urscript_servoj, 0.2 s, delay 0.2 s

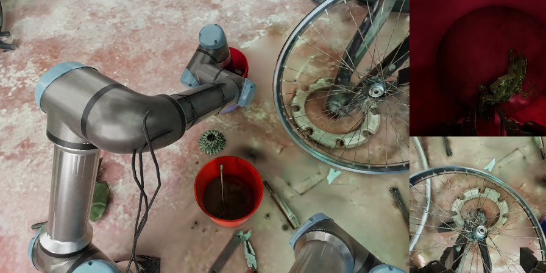R joints 44 -127 110 -95 -71 -40, 373 -377 432, 48 -2 -88, 3 100 -1, 88. L joints 57 -50 84 -145 -88 -13, 732 5 55, 30 -15 -94, 34 94 -4, 29. Camera 5 15 882, 49 8 -87, 2 -100 -8
servoj([0.7733, -2.2117, 1.9165, -1.6571, -1.2347, -0.7029]) # right
rq_move(0) # right
servoj([0.9935, -0.8657, 1.4725, -2.5227, -1.5354, -0.2322]) # left
rq_move(170) # left

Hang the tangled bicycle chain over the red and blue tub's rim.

servoj([0.9924, -0.8571, 1.4759, -2.5342, -1.5320, -0.2417]) # left
rq_move(169) # left
